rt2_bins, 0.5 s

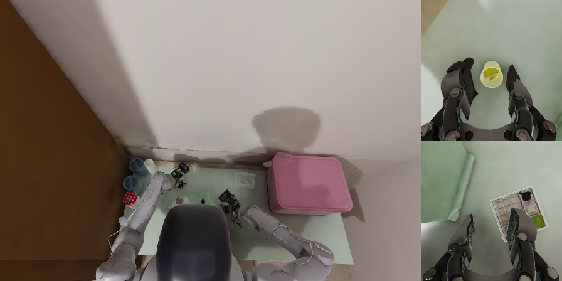R 376 -132 40, 44 54 -72, 72 -69 -7, 48. L 503 137 24, 33 -33 -88, -71 -70 0, 42. Camera 79 -36 1306, 49 0 -87, 3 -100 2

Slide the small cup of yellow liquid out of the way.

0 128 128 128 128 128 128 154 128 127 126 128 128 128 166
